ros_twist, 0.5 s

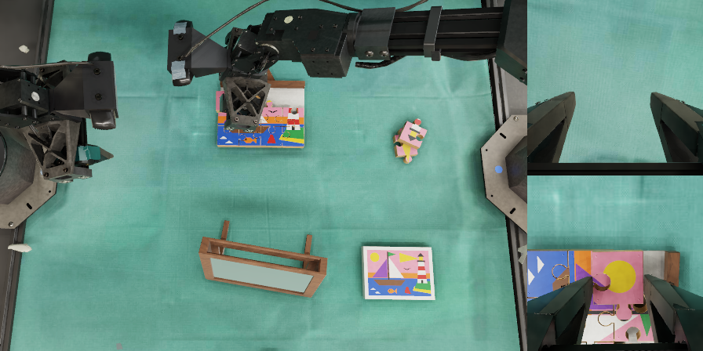R 122 73 47, -1 37 -93, 100 2 0, 34. L 31 247 114, 4 -29 -96, -99 -16 1, 51. Camera -133 8 664, 19 1 -98, 1 -100 0

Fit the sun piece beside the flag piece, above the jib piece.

right_twist: {linear: {x: 0.003, y: -0.001, z: -0.005}, angular: {x: 0.00, y: 0.00, z: 0.00}}
right_gripper: {position: 0.024}
left_twist: {linear: {x: -0.001, y: 0.000, z: 0.000}, angular: {x: 0.00, y: 0.00, z: 0.00}}
left_gripper: {position: 0.051}
